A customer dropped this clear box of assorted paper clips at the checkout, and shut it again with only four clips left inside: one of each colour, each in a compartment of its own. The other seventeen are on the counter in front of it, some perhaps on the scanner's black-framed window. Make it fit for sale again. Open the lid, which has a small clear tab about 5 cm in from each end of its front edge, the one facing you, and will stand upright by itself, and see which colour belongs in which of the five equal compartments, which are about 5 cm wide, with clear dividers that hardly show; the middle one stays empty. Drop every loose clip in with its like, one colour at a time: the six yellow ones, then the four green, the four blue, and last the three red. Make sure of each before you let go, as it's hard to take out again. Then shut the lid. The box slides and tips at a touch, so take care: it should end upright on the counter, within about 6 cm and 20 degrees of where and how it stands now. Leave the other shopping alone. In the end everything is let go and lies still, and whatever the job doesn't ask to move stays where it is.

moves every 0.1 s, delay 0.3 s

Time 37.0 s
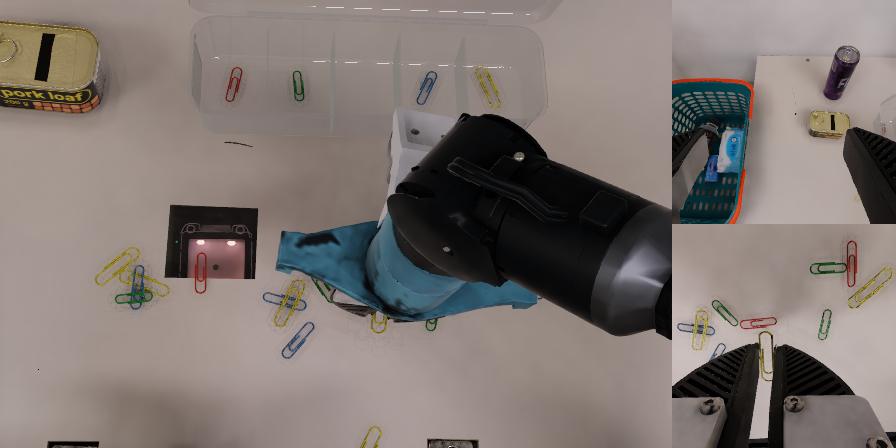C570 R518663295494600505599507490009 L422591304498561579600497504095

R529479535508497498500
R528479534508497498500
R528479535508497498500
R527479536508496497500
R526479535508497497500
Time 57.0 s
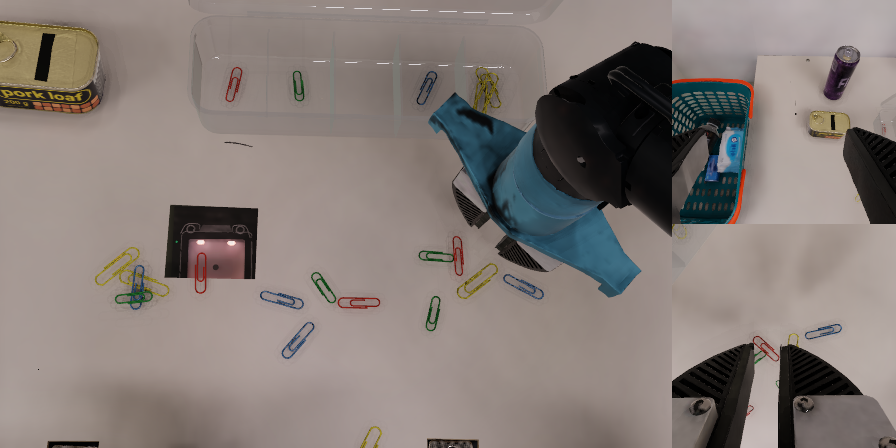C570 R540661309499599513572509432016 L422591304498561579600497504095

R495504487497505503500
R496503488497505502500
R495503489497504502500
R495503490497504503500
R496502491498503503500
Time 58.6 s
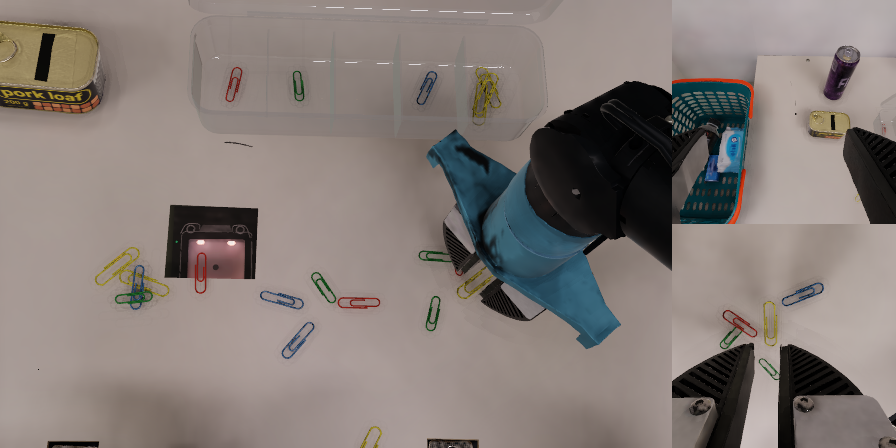C570 R537665301495600505564507423016 L422591304498561579600497504095

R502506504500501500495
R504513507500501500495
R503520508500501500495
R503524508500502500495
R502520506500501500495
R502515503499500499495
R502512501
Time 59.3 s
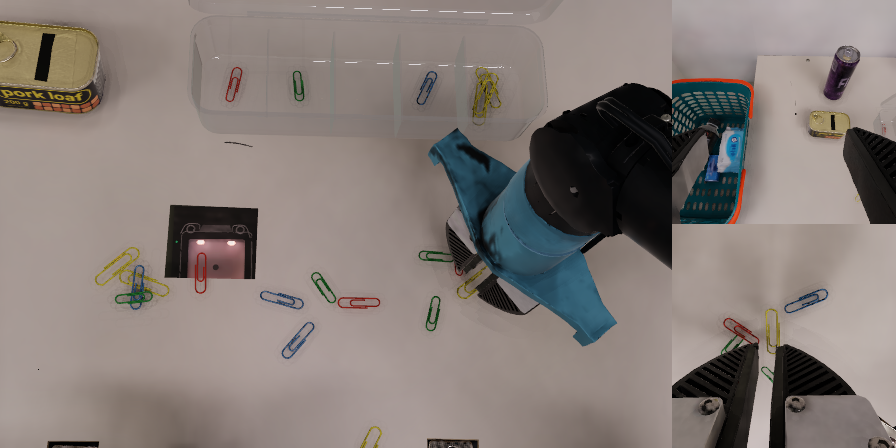C570 R538667303495600506563507422010 L422591304498561579600497504095

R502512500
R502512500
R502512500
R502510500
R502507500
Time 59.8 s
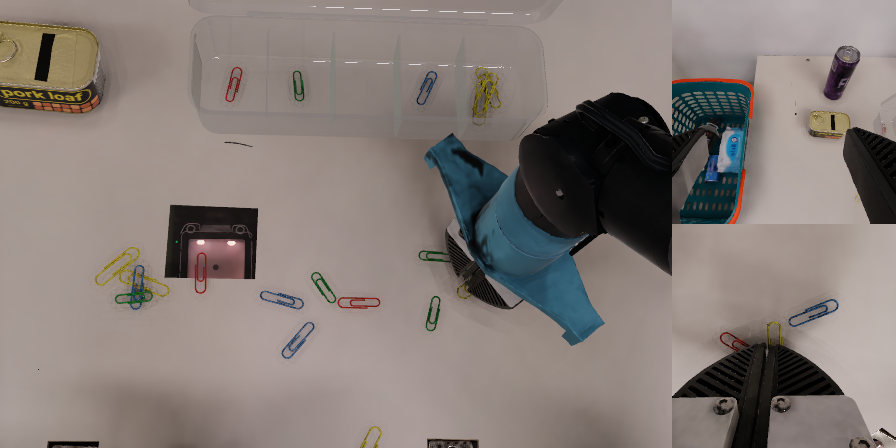C570 R538672304495600506562507422000 L422591304498561579600497504095

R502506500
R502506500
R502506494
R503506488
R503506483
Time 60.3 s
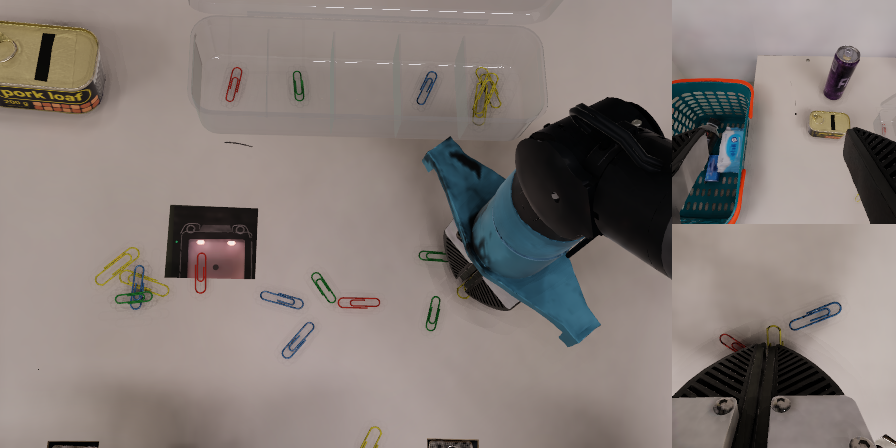C570 R538673304495600506562507422000 L422591304498561579600497504095

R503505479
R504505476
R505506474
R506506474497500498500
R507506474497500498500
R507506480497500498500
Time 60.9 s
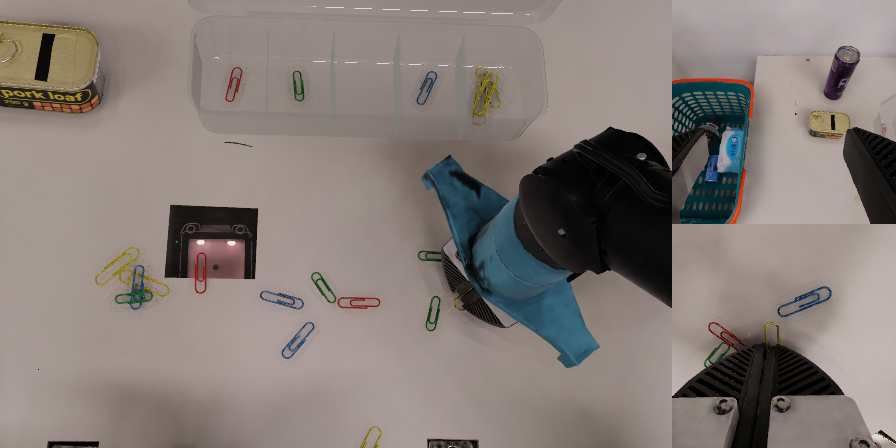C570 R537673301494599508562510422000 L422591304498561579600497504095

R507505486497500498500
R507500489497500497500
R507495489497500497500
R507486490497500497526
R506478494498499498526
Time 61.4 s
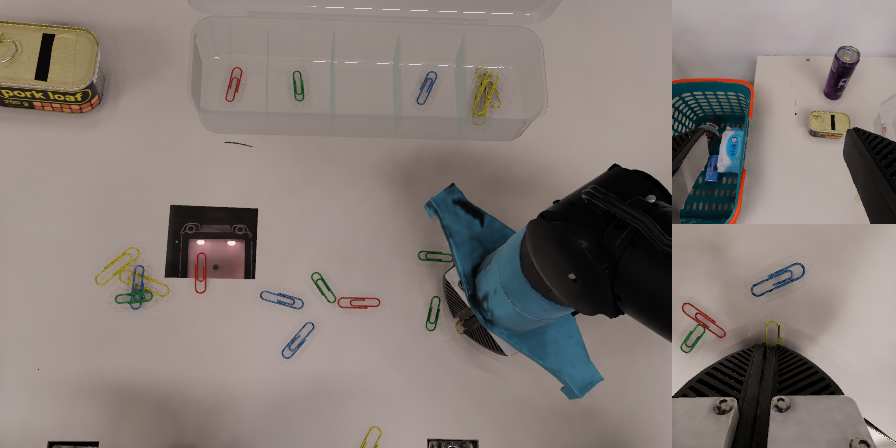C570 R537673296493599509562511422000 L422591304498561579600497504095

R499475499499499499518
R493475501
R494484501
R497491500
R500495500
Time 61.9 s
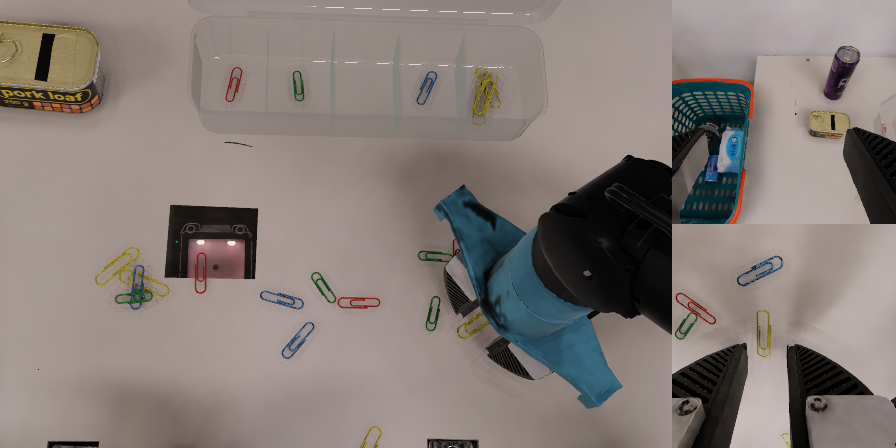C570 R538668293495600505562507422025 L422591304498561579600497504095

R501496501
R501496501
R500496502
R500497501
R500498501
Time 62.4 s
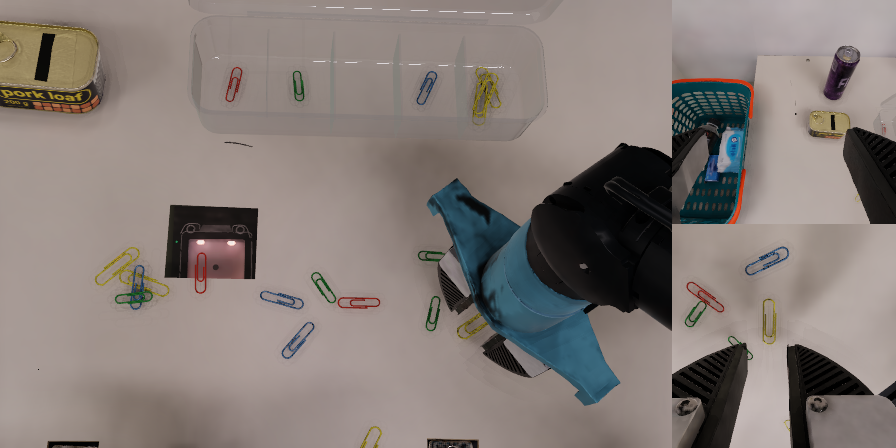C570 R537665293495600505562507422025 L422591304498561579600497504095

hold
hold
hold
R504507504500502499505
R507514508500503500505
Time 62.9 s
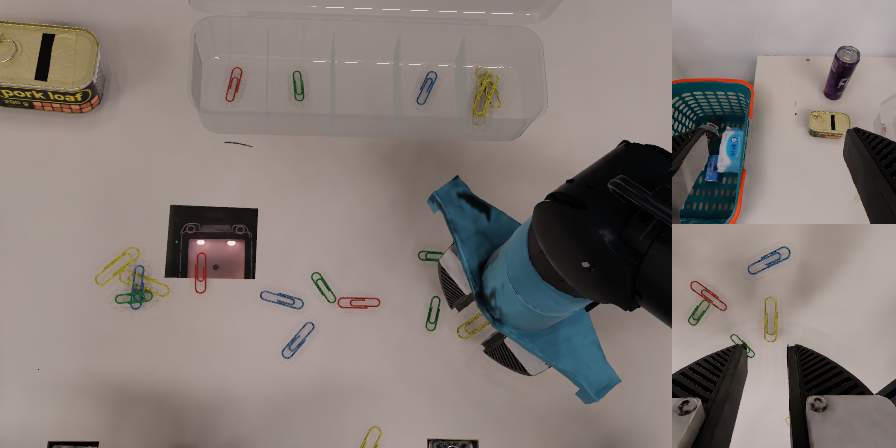C570 R537664293495600505562507422025 L422591304498561579600497504095

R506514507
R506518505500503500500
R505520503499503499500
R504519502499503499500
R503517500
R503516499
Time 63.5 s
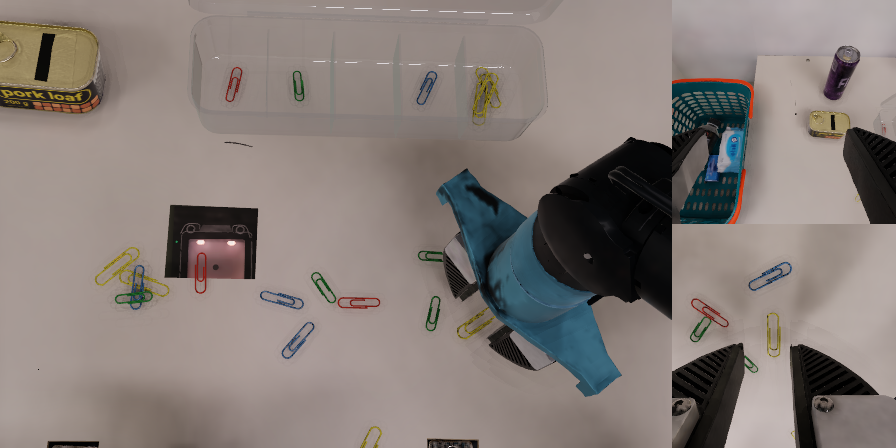C570 R538667295495600506559508420030 L422591304498561579600497504095

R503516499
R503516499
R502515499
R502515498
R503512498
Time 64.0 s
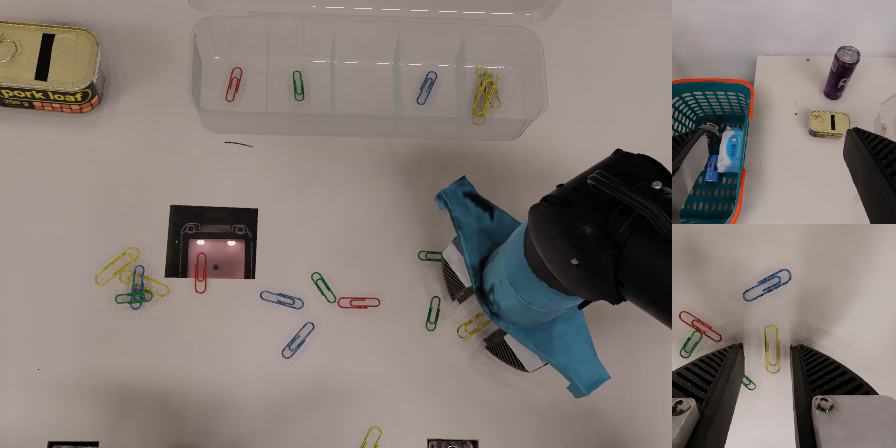C570 R539672296496600506558508419030 L422591304498561579600497504095

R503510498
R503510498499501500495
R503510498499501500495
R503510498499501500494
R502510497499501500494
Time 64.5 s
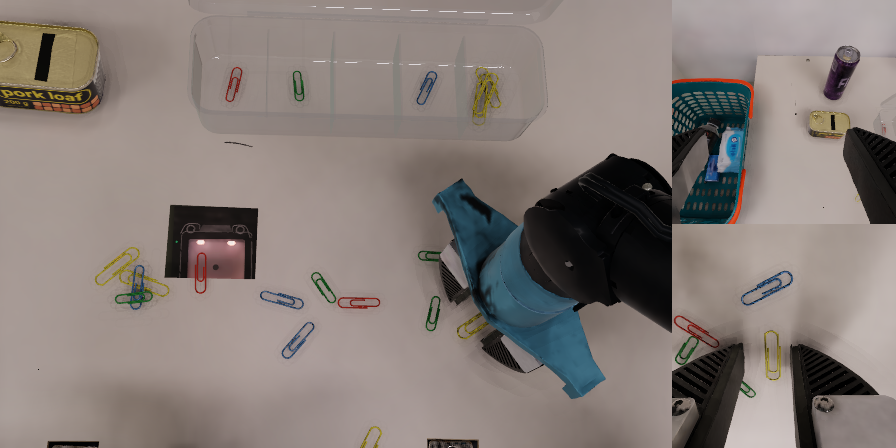C570 R539673296496600506558508419029 L422591304498561579600497504095

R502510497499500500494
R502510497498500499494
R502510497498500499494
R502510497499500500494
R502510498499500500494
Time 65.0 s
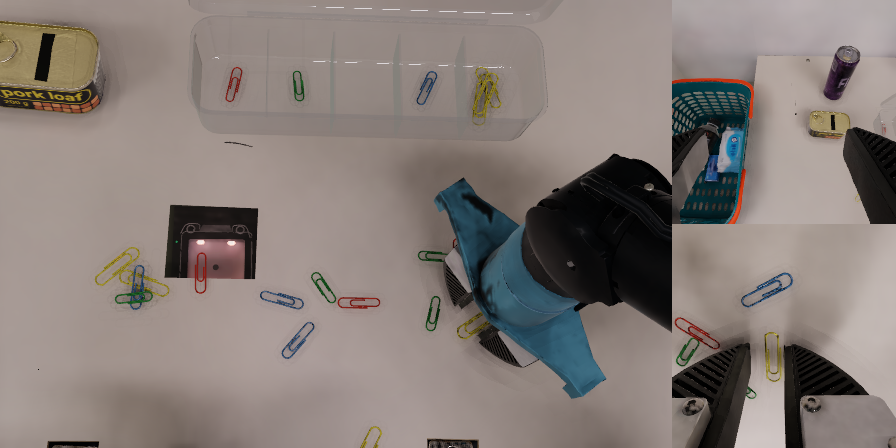C570 R539673296495600507557508418021 L422591304498561579600497504095

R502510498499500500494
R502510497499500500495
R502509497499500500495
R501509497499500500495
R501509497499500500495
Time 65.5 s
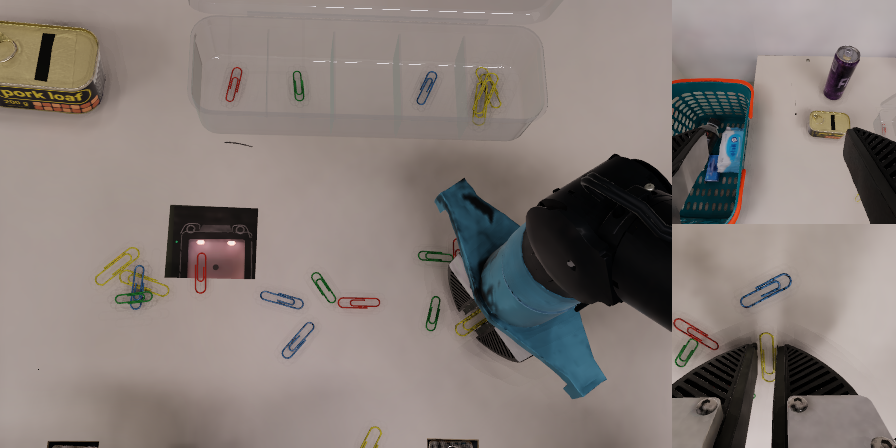C570 R539674296495600506557508418011 L422591304498561579600497504095

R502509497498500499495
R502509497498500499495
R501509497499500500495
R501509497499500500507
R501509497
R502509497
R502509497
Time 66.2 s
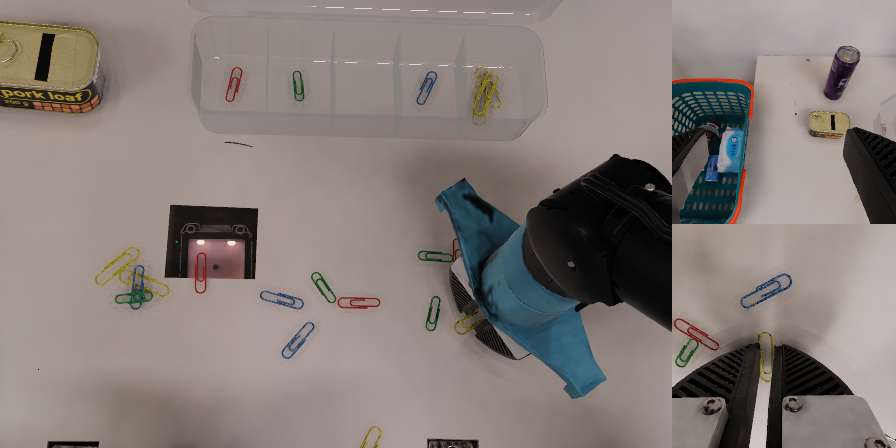C570 R539674296495600507557508418008 L422591304498561579600497504095

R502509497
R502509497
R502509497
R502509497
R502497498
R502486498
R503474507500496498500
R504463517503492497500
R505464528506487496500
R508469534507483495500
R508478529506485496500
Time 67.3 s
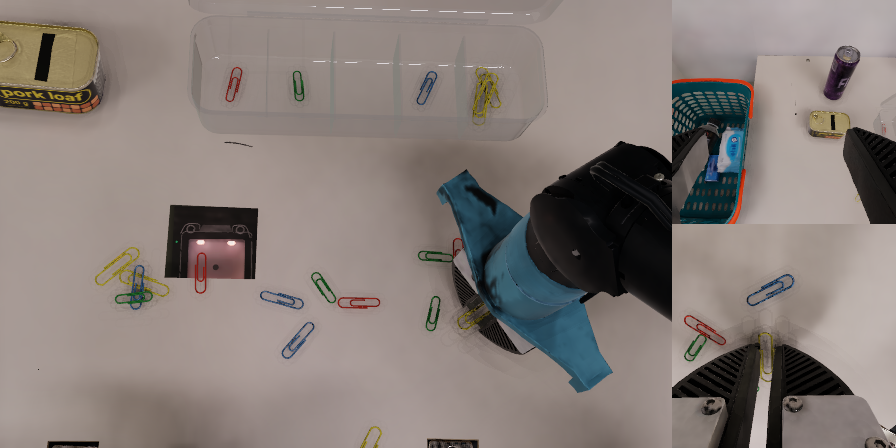C570 R539669297496600507559508419008 L422591304498561579600497504095

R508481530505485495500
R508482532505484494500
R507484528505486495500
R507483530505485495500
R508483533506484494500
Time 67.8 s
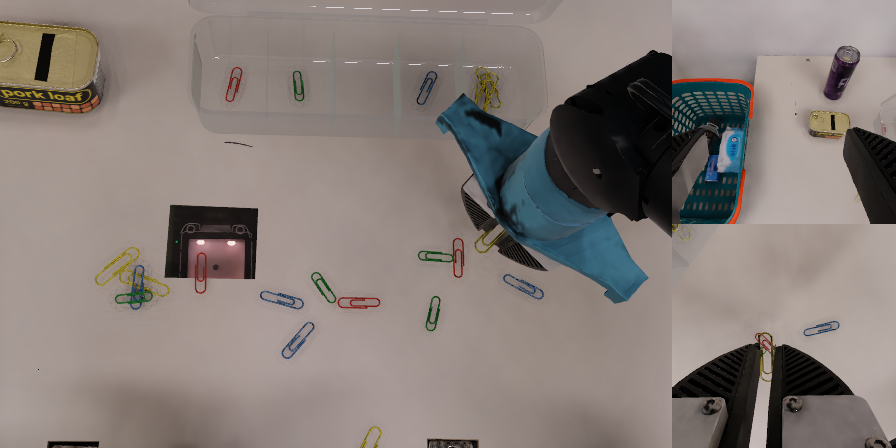C570 R540659310498599516574512433008 L422591304498561579600497504095

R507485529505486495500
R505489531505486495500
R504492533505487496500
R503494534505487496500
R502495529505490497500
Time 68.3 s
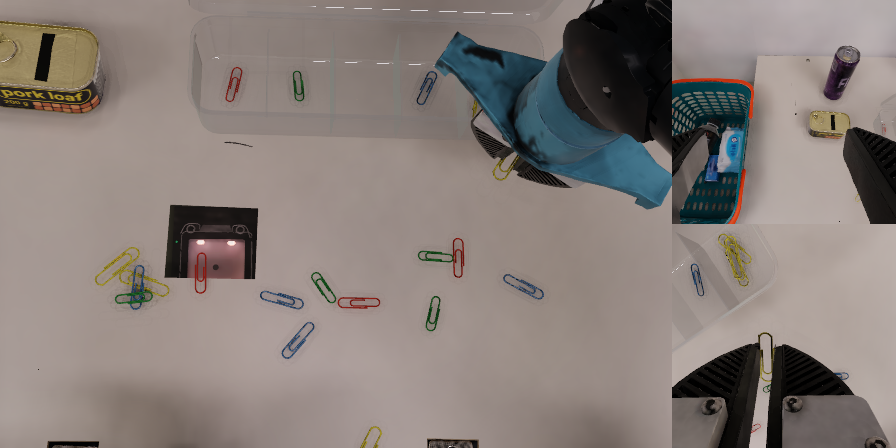C570 R542652323500597523586512450008 L422591304498561579600497504095

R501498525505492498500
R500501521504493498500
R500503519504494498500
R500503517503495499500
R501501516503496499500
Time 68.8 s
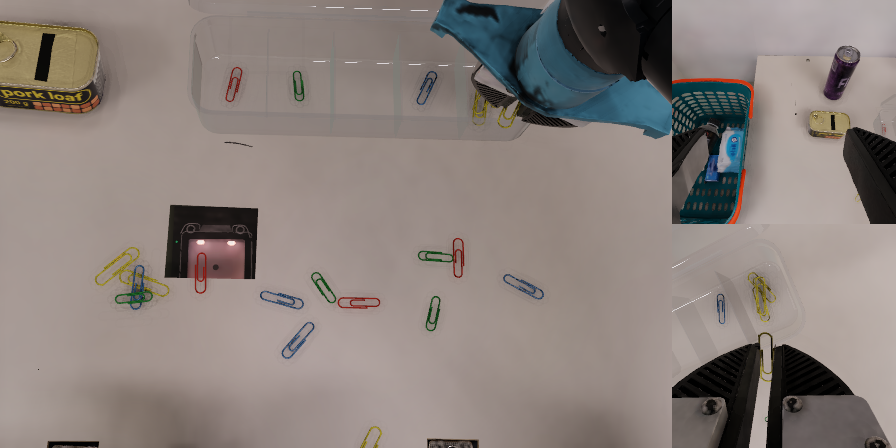C570 R543652333500596528592510463008 L422591304498561579600497504095

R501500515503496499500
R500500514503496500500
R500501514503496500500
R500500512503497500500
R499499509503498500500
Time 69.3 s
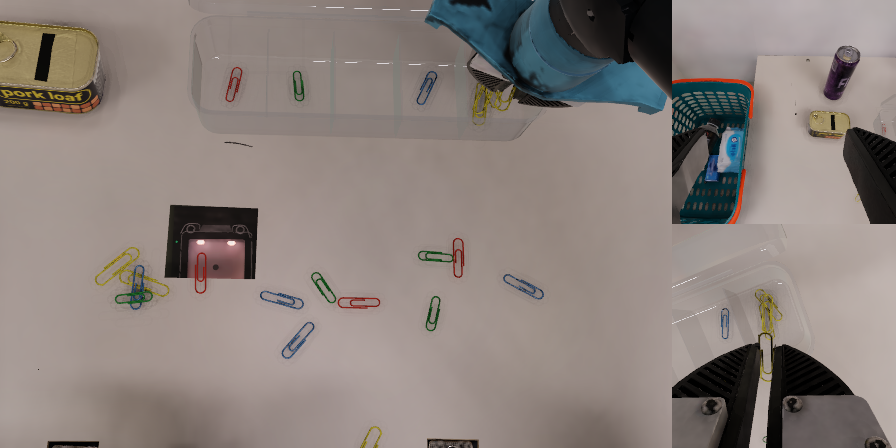C570 R543654337501596529595509469008 L422591304498561579600497504095

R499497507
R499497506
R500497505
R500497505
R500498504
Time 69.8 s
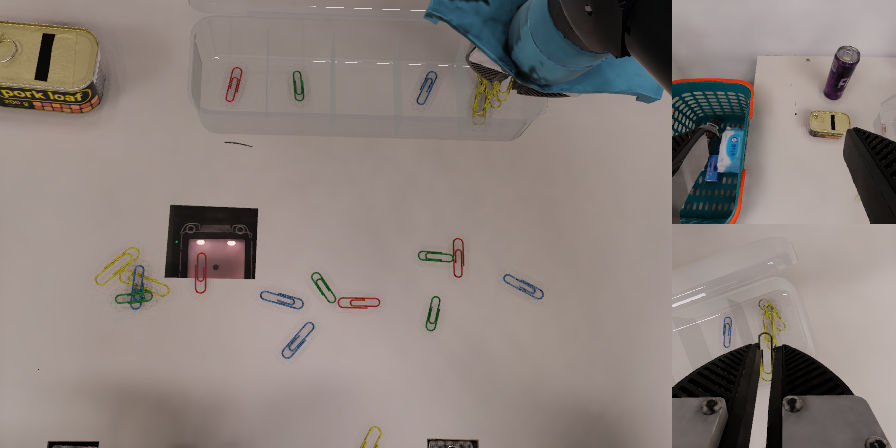C570 R543655339500595531595509471008 L422591304498561579600497504095

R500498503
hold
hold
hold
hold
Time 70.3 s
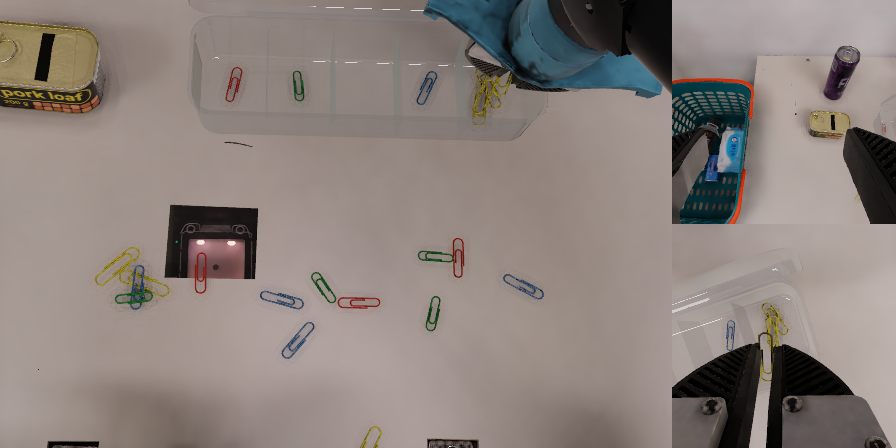C570 R542654340500595532595510472008 L422591304498561579600497504095

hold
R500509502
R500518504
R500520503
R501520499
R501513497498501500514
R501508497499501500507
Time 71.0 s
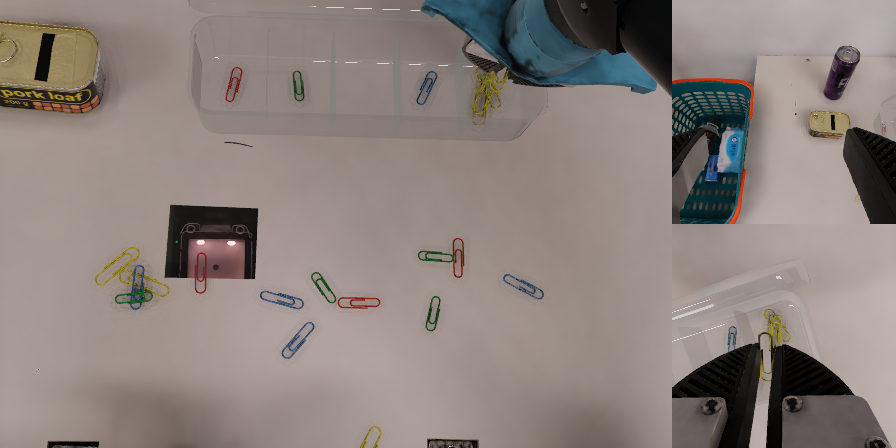C570 R542656342499594533596510473008 L422591304498561579600497504095

R501505497
R501504496
R501504496
R501504495
R501502496
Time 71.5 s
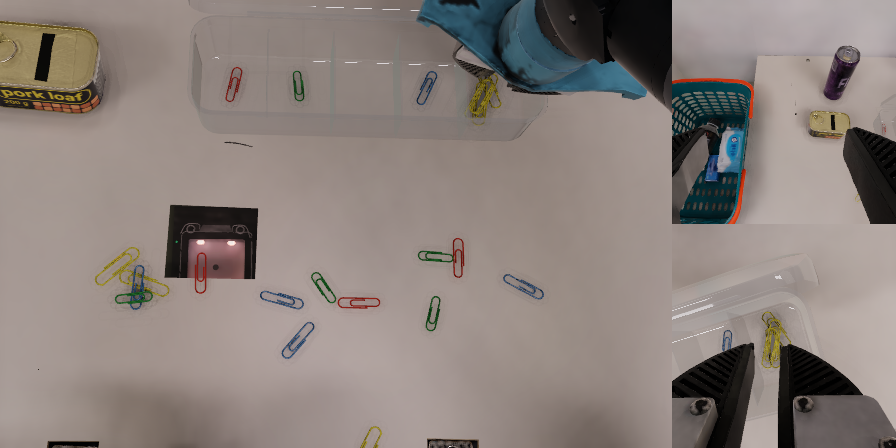C570 R542660343500594533596510473015 L422591304498561579600497504095

R500485492497502501500
R500467488495503502500
R499468474494503503513
R497476464494503504513
R496488456493503503508
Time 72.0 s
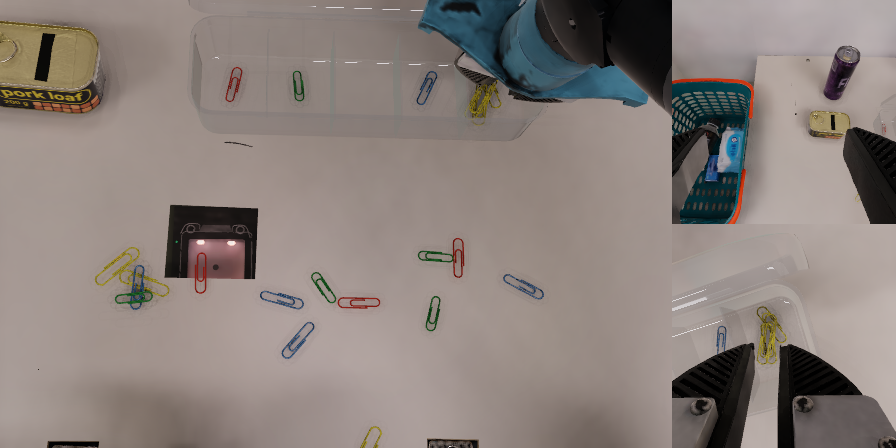C570 R543659341500595531595509472015 L422591304498561579600497504095

R497496465493502502500
R492500464494502502500
R487503462495502503500
R483504456495502503500
R487503467495502502500
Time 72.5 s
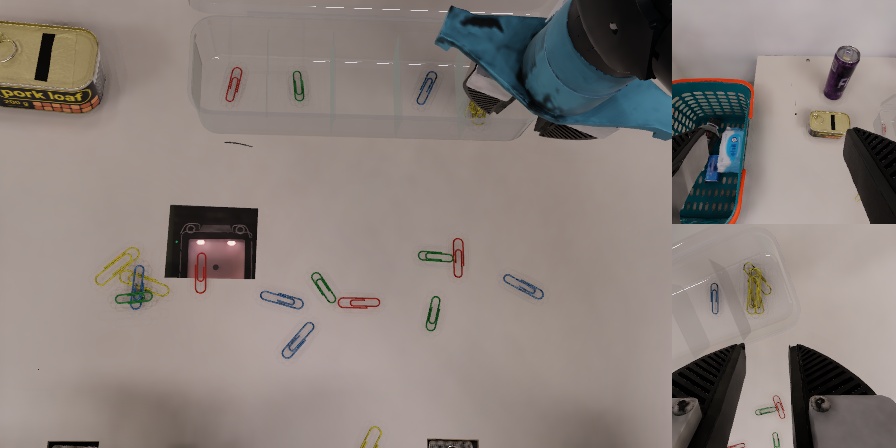C570 R543652330499597524594509467028 L422591304498561579600497504095

R486503468495502502500
R483504465496502502500
R480507458495502502500
R486505467496502502500
R486505468496502501500
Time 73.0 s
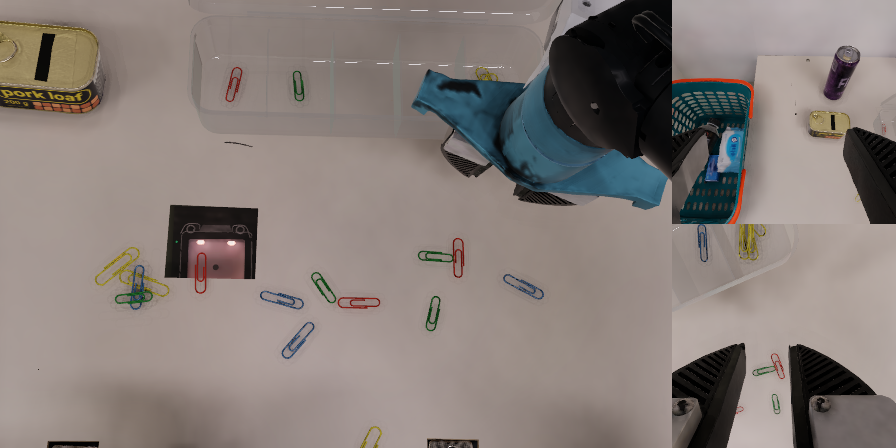C570 R538654316498598519593509465028 L422591304498561579600497504095

R484505464495502501500
R481506458495503502500
R488504469496502501500
R488505468496503501500
R485506464495502501500
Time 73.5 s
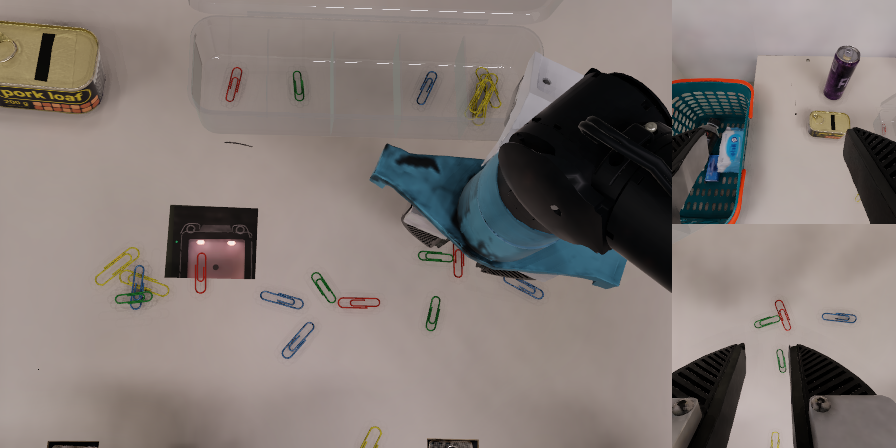C570 R532657305497599516593509463028 L422591304498561579600497504095

R482507458495503502500
R488504469496502501500
R488504469496503501500
R486506465495502501500
R484507460495502502500
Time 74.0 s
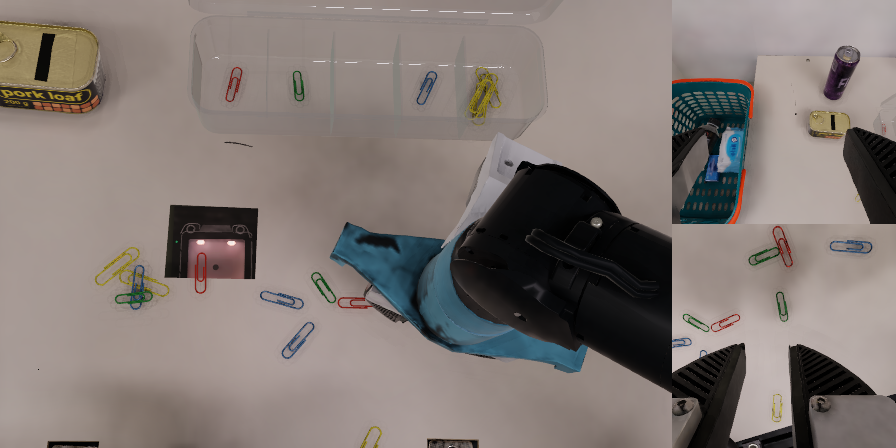C570 R526660290496599511592508461028 L422591304498561579600497504095

R488505468496502501500
R489504474496503502500
R489503477497502502500
R490504478497502501500
R492504480497501501500
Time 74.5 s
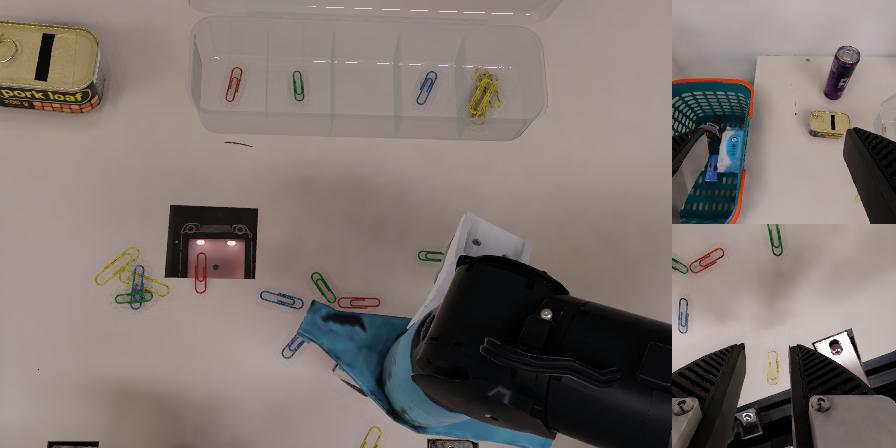C570 R521662278496600507591507459028 L422591304498561579600497504095

R494504483497502500500
R496504485497501500500
R497504486497501499500
R497504487497501499500
R497504487497501499500
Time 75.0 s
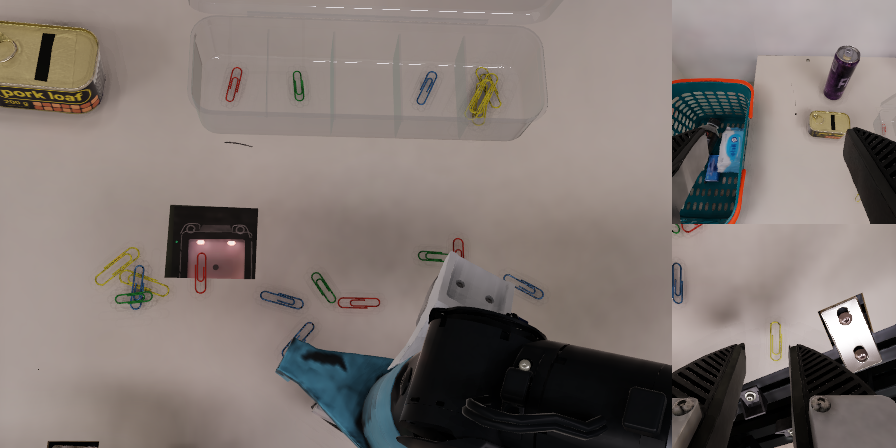C570 R517663271493600506590508457028 L422591304498561579600497504095

R497504487
R498503490
R499502493
R501502495
R501502495
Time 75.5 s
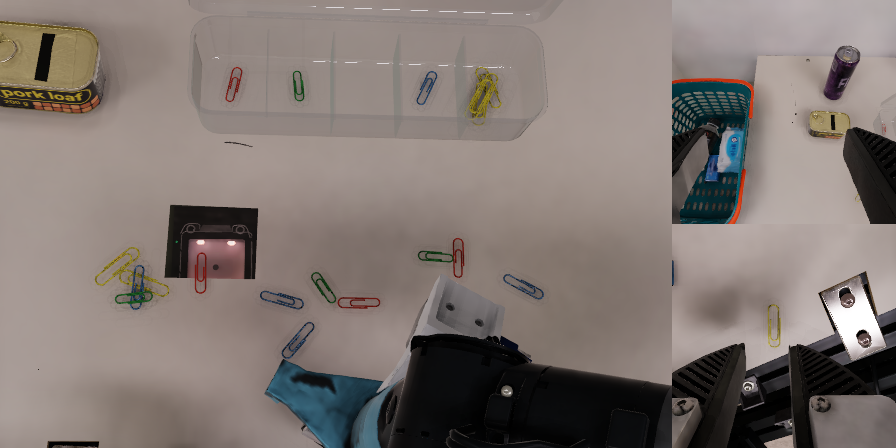C570 R516664268493600504590508456028 L422591304498561579600497504095

R501502495
R501502495
R501501496
R501501498
R501501499
hold
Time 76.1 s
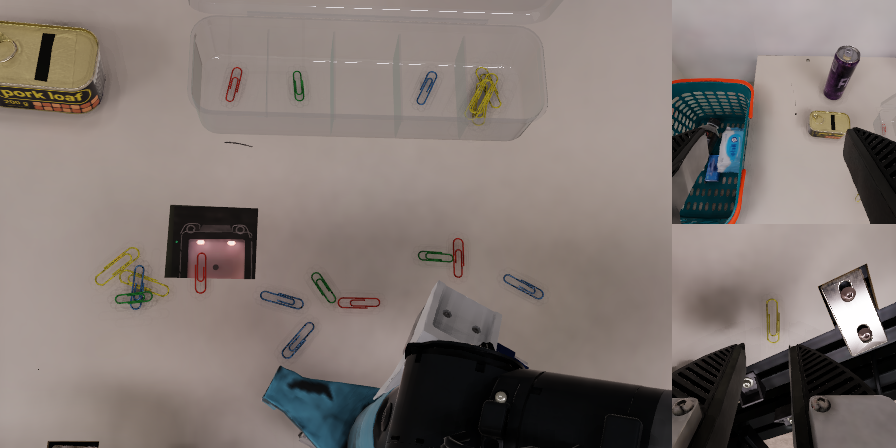C570 R515664267493600503589507456028 L422591304498561579600497504095

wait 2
R502507505
R503514509
R503512508
R501513508500500501500
R500513507
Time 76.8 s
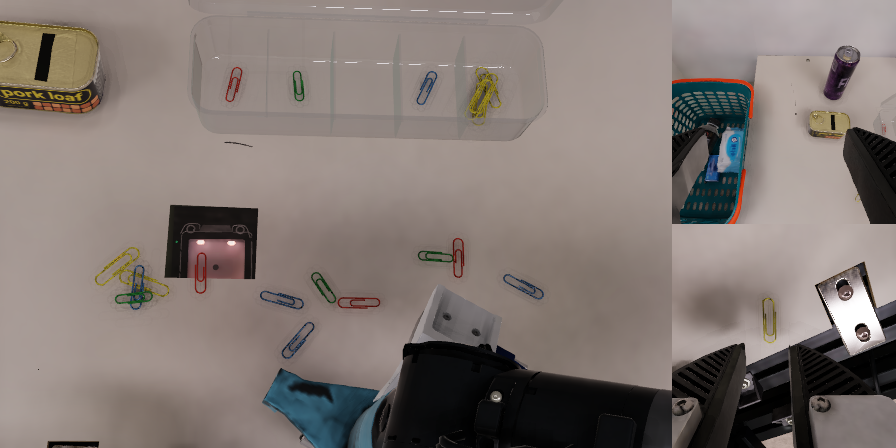C570 R516665266494600503589506456028 L422591304498561579600497504095

R500513506
R499511504
R499509503
R499509502
R499509502
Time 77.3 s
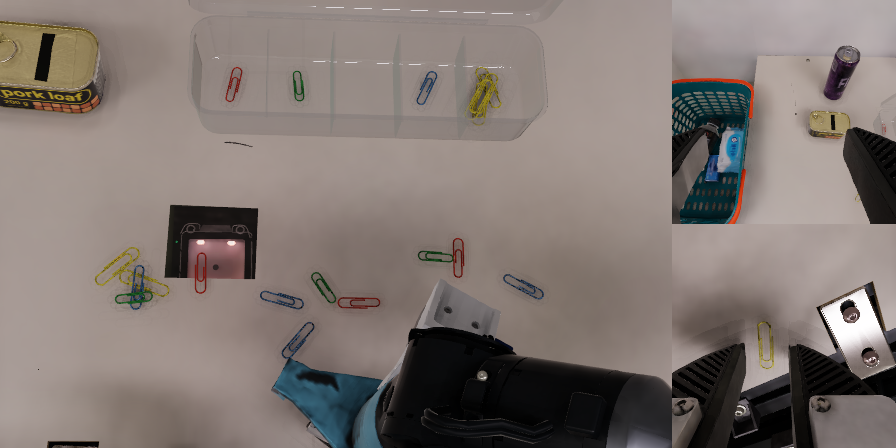C570 R517671269495600502589506455028 L422591304498561579600497504095

R499509502
R499509502
R499509502
R499509502
R499509502501500501495
